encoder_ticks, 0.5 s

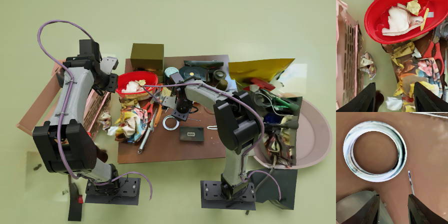R joints 32 111 77 -52 -1 -36, 309 -36 59, 4 5 -100, 93 -38 1, 29. L joints 7 88 80 -58 7 16, 359 255 214, 42 -7 -91, -18 -98 -1, 39. Camera -107 9 850, 48 1 -87, 4 -100 0
2407,3310,2919,1455,2032,1633,29,2133,3049,2960,1385,2129,2234,39

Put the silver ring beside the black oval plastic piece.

2418,3395,2979,1493,2027,1792,28,2133,3049,2961,1385,2129,2234,40
